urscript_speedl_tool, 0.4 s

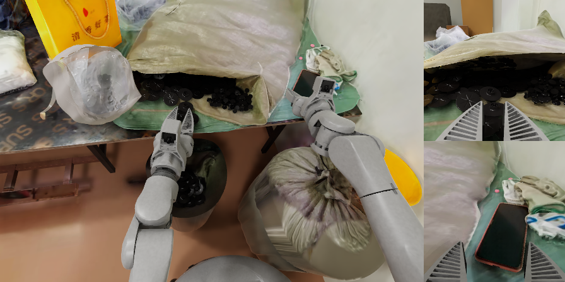R 381 565 526, 21 52 83, 98 -7 -20, 90. L -38 551 402, 10 28 95, 99 0 -10, 28. Camera 601, 9 87 48, 100 -10 0

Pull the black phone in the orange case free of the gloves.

speedl(in_tool([-0.006, 0.001, 0.015, 0.00, 0.00, 0.01]), a=5) # right
rq_move(59) # right
speedl(in_tool([0.002, 0.000, 0.020, 0.00, -0.02, 0.00]), a=5) # left
rq_move(194) # left
